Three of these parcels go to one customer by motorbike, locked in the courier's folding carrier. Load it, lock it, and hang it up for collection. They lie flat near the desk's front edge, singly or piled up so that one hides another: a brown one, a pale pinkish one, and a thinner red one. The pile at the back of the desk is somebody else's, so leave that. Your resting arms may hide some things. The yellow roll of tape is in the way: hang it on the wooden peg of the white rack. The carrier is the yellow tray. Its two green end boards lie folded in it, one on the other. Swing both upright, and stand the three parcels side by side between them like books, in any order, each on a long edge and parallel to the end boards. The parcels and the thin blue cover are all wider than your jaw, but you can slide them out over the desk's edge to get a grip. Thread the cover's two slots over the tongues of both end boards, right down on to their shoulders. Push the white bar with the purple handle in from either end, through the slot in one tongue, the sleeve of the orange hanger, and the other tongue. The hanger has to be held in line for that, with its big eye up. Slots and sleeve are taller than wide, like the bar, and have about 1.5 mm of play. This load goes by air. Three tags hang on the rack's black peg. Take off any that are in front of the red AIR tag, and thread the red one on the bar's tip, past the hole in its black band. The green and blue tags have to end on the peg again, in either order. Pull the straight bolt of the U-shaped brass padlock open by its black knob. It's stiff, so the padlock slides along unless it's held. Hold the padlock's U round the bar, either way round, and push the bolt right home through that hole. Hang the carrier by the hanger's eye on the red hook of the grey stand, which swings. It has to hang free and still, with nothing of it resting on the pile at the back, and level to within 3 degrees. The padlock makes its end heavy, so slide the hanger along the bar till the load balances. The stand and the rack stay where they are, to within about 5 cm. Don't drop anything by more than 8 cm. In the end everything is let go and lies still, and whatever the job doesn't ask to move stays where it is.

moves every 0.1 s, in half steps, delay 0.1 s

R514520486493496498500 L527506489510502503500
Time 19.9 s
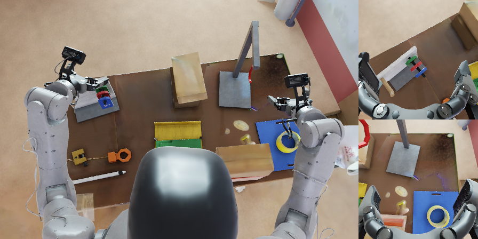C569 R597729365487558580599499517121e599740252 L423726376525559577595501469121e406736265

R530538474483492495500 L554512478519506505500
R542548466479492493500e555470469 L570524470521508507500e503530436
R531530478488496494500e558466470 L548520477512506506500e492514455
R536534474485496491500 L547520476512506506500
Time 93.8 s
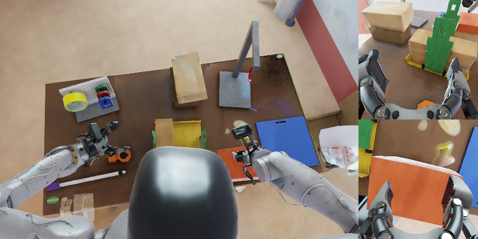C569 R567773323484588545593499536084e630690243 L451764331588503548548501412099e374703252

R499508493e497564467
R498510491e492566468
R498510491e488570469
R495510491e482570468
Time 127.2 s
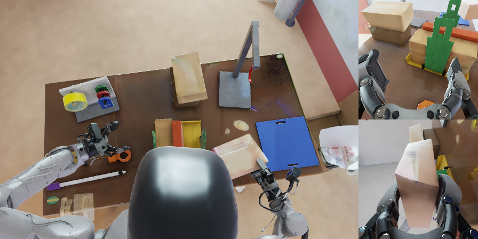C569 R579766311458513590499599486057e575741184 L451764331588503548548501412099e374703252

R475414565495462497490
R473420562493462495490
R466426557493462495490
R464430554491464495490
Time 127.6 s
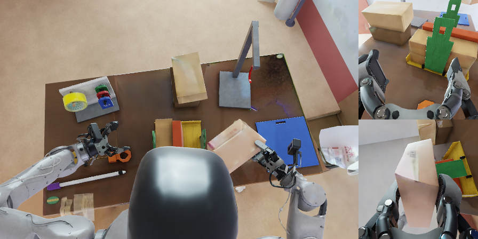C569 R574751323436519574504598479057e594743200 L451764331588503548548501412099e374703252

R456436548489466493490
R452440543489466493490
R446450535488466492490
R446456532487468490490
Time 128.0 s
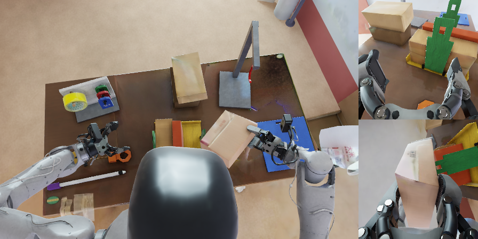C569 R564740332421528554514595471056e607739220 L451764331588503548548501412099e374703252

R466472519492480493490
R463476514491482492490
R443480512484474490490
R457480511494482492490
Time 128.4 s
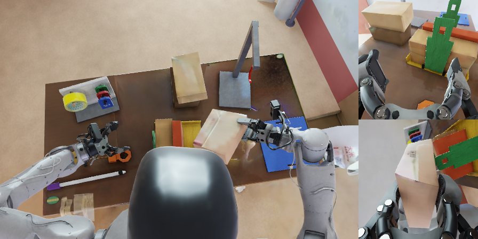C569 R552735335414539533527589464056e612733238 L451764331588503548548501412099e374703252

R459482512494484489490
R442490510485476484490
R432486513488472479490e500444597
R434486517491474476490e498436594
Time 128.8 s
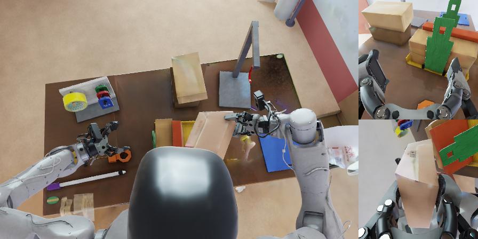C569 R543734337415548519539584462056e612728251 L451764331588503548548501412099e374703252

R446494515493476472490
R451496518496478470490
R454498519499480470490
R457498516501480469490e475428571
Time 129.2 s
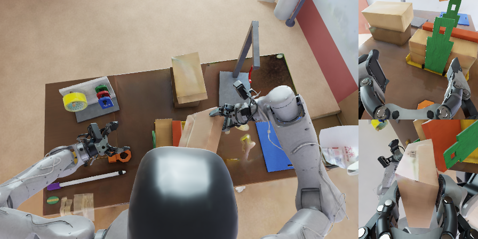C569 R533735340425566503561571466056e609716268 L451764331588503548548501412099e374703252

R464504516502480468490e475424565
R472506520505482465490
R475508520507484467490
R474510515507484467490
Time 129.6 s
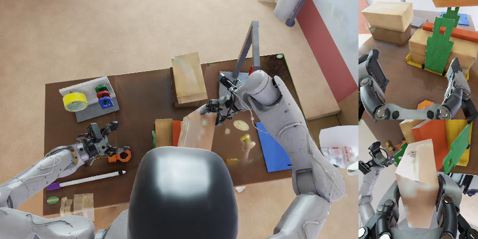C569 R526737344445584495582552477056e602702281 L451764331588503548548501412099e374703252

R478512515507484467490e459432542
R480512516507484467490e457428539
R488512520510486464490
R484512518510484464490
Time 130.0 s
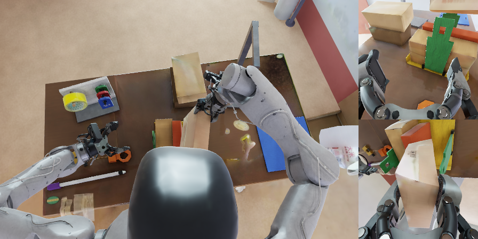C569 R523740347465593495593534487056e594692288 L451764331588503548548501412099e374703252

R486506508505490481490
R486504508504492482490e464456516
R492508512504492479490e457450516
R490506513505490478490
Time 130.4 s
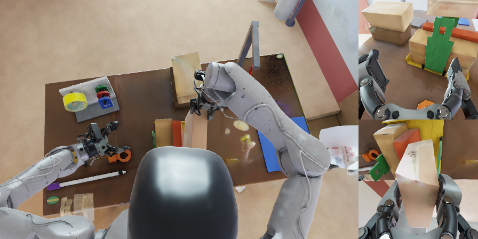C569 R520743349483598496599517496056e585684293 L451764331588503548548501412099e374703252

R493502508503494488490
R494504505503494488490
R496504508503494485490e464464506
R491506507502492483490e454458506
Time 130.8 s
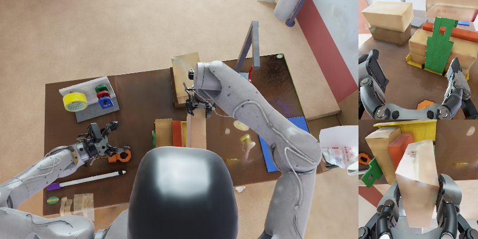C569 R518744350491600497600509500056e579680295 L451764331588503548548501412099e374703252

R496504514505492481490
R495502509504494489490
R497498502
Re494486499
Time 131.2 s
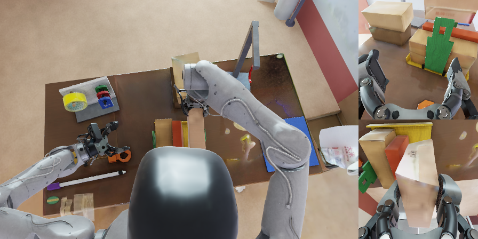C569 R517745351501600499600500505056e572675296 L451764331588503548548501412099e374703252

Re496486498
R502498503
hold
hold
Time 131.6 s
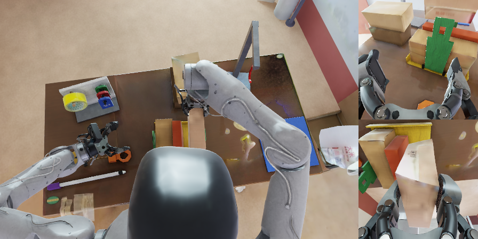C569 R517745351501600499600499505056e572674296 L451764331588503548548501412099e374703252

hold
R498528494503502500490
R498556488
R500550484500502503490
R501550492
R500562497e497518502
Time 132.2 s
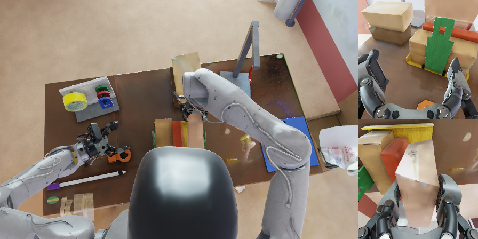C569 R517754350500600502600500503056e574679296 L451764331588503548548501412099e374703252

R502552496e491508502
R504548499
R501550502
R502554496
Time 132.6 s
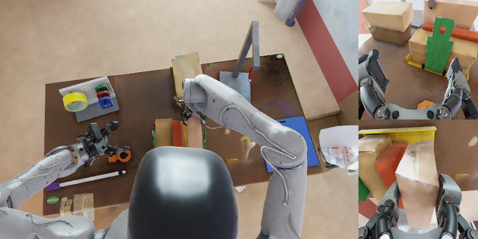C569 R517765350499600501600501503056e573682296 L451764331588503548548501412099e374703252

R502530499
R500524500
R500524500
R500526497
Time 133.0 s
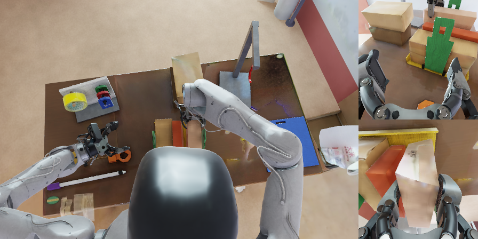C569 R517771350499600501600501503056e572686297 L451764331588503548548501412099e374703252

R500522500
R500518500
R500516500
R500516500
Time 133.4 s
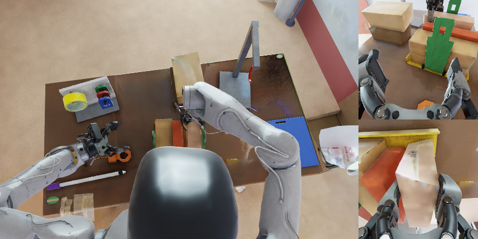C569 R517775349499600501600501503056e572688297 L451764331588503548548501412099e374703252

R501516502e491498502
R500514500e491496502
R504506502
hold
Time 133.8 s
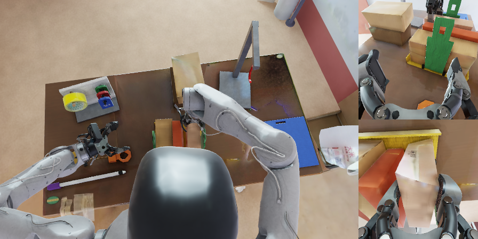C569 R517778349499600501600501503056e571688297 L451764331588503548548501412099e374703252

hold
hold
R501500502500500500514
R501500502500500500509
R501500502500500500507
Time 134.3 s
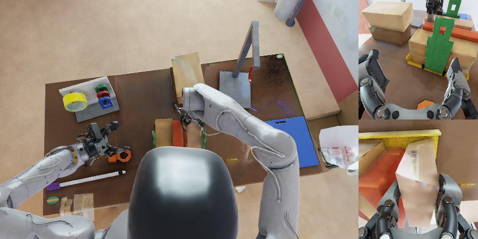C569 R517778349499600501600501503061e571688297 L451764331588503548548501412099e374703252

hold
hold
hold
R500454500 L510470500489508509500
R500406500 L520442502480518516500
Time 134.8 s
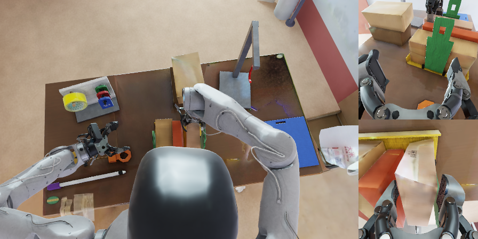C569 R517776349499600500600501503065e571687297 L452764330588506546547499411099e373702252

R504380505 L519412508486522521500
R509380508507500502500 L519412505491524525500
R540406512517500509500 L517414502498526527500
R570430514526500517500 L515416503504526528500
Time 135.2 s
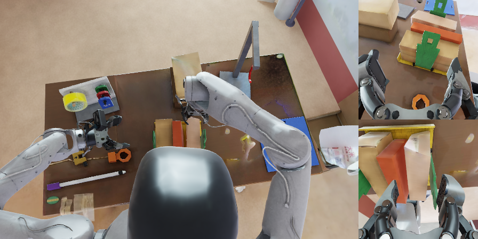C569 R518755350498600503600502504065e577676295 L455750330592526529532494405099e371692251

R586462511526502520500 L512426503506524523500
R581478509525502519500 L512432503506520521500
R567490503518502514500 L510446503504516518500
R567500503516502510500 L510466503503510508500
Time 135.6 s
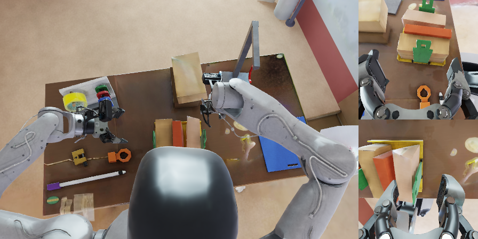C569 R533747352486597522599513506065e599674285 L457738329589542515517499401099e370688252

R569508507517500509500 L505488503
R577512508517502509500
R550510502509502505500
R550516502507502502500
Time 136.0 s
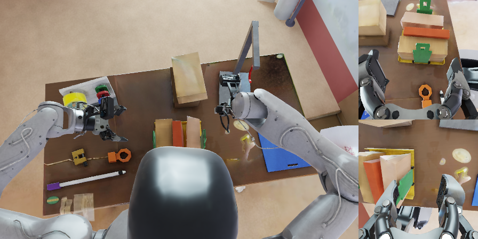C569 R546748354480592533598518508065e611677276 L458735330589544513514501401099e371687253

R558520505511498501500
R576528506511502501500
R550520502507502502500
R548522500506502501500
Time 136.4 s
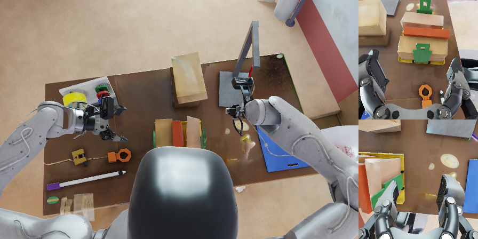C569 R557751355479589540598519510065e618680269 L458735330589544513514501401099e371687253

R557528504507500499500
R572536504509502498500
R548524503e516524475
R547526501503502498500e514524479
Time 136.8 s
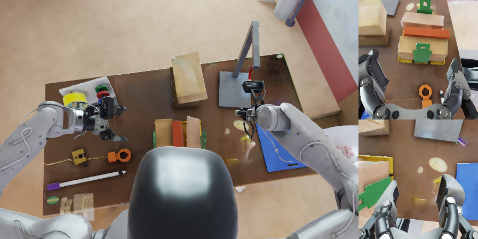C569 R567756356479587545598517511065e622683263 L458735330589544513514501401099e371687253

R553530506506500498500
R569540507508502497500
R547528501
R546530500502502496500
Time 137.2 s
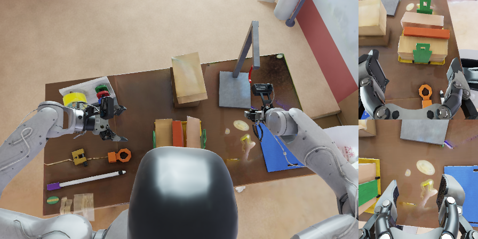C569 R577762358481585549598515513065e624686259 L458735330589544513514501401099e371687253

R556532507506500495500
R571542505505502493500
R547530501
R544530501503500498500
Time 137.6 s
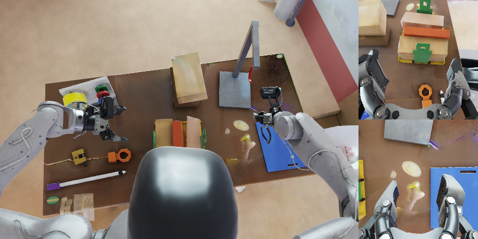C569 R588767359483584552598511513065e625688257 L458735330589544513514501401099e371687253

R553534506506498495500
R571544503505502493500
R544528501
R546530500502502496500
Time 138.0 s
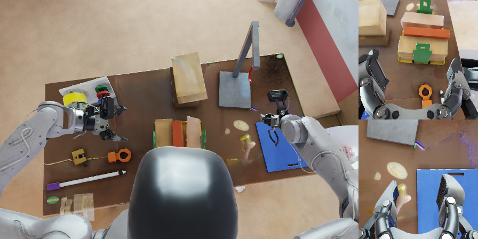C569 R597773360485582556599508514065e625690256 L458735330589544513514501401099e371687253

R555534505506500495500e501522494
R564542503505502493500e499526496
R544530501 Le498488501
R534524501500502497500 Le498488501
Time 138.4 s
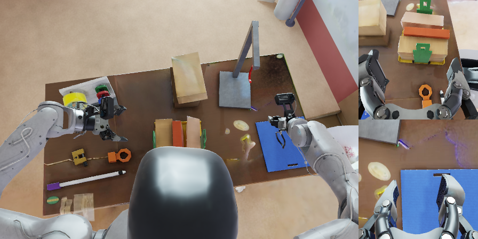C569 R608780361488580558599504514065e625693255 L459735330589543512514500401099e371687253

R529520505503500498500
R530520502503500498500
R526520500
R520516499500500497500
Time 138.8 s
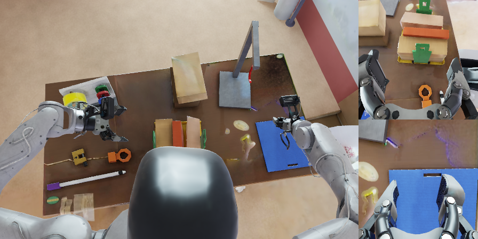C569 R613783362489579560599503514065e625695256 L458735330589544513514501401099e371686254

R516512500
R513510500502500499500
R511510501
R512512498502500499500
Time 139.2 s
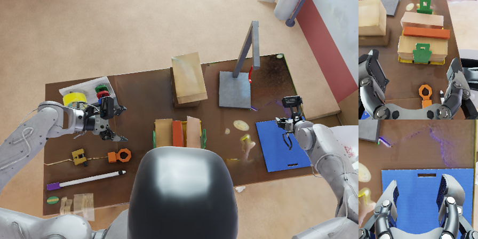C569 R617785362490579561599501514065e625696256 L458735330589544513514501401099e371686254

R513510500
R509508498
R503504500
hold
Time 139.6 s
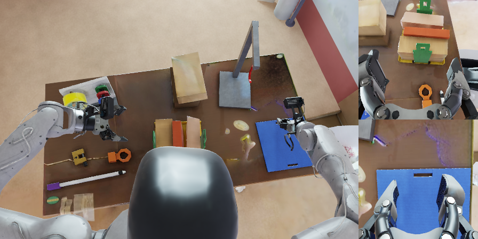C569 R619786363491578562599501514065e624697256 L458735330589544513514501401099e371686254

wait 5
Re503526485
Re502552470
R503502498e498564466
R503506495e491568466
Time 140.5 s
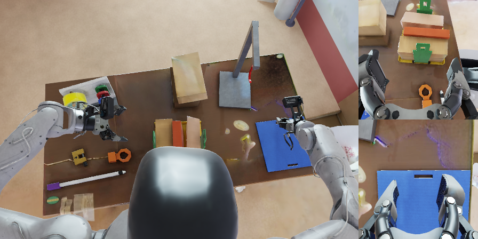C569 R618786363491578561599500515065e624705253 L458735330589544513514501401099e371686254

R501506494e486568470
R496506495e480568475
R495506497e474568480
R494504499e468568485
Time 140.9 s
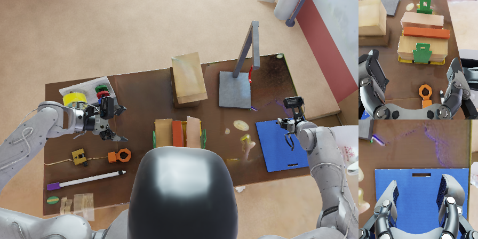C569 R619786363491579561599499515065e620717248 L458735330589544513514501401099e371686254

R494504499e466562489
R494502499
R494502499
hold
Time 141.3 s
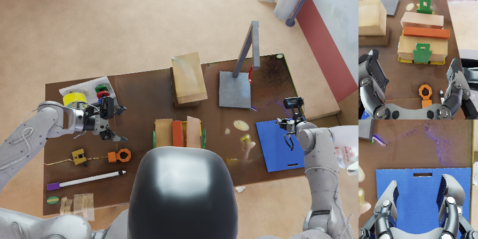C569 R619787362491578561599501514065e616725247 L458735330589544513514501401099e371686254

hold
hold
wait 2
R494518525496500498460
R490536549490498497460
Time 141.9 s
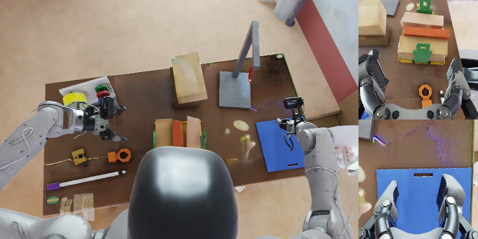C569 R619787363491579561599500514059e615726248 L458735330589544513514501401099e371686254

R479538560489498499460
R482540561490500500467
R482548555490500500479
R487532536494502499494
